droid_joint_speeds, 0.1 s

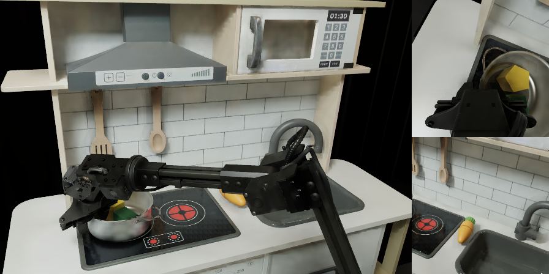R joints 44 28 -18 -26 60 35, 373 282 94, 51 0 -86, 27 -95 16, 22. Camera -193 340 476, 83 -40 -38, -42 -91 3

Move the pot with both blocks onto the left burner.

[0.00, 0.00, 0.03, -0.01, -0.03, 0.04, 0.53]
